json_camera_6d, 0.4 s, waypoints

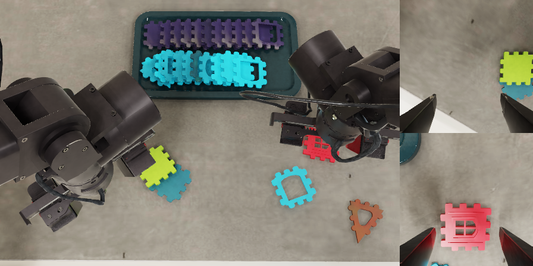R 186 11 728, 7 23 97, 98 15 -11, 63. L -126 68 628, -3 29 96, 81 -56 20, 63. Camera 701, 0 -37 -93
{"right": {"position": [0.186, 0.011, 0.728], "rotation": [0.174, -0.961, 0.213, 0.982, 0.153, -0.109], "gripper": 0.063}, "left": {"position": [-0.126, 0.068, 0.628], "rotation": [-0.588, -0.778, 0.219, 0.808, -0.556, 0.195], "gripper": 0.063}}

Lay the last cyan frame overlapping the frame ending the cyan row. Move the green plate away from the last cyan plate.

{"right": {"position": [0.172, 0.020, 0.690], "rotation": [0.090, -0.979, 0.183, 0.995, 0.079, -0.064], "gripper": 0.064}, "left": {"position": [-0.126, 0.068, 0.628], "rotation": [-0.588, -0.779, 0.218, 0.808, -0.556, 0.195], "gripper": 0.063}}
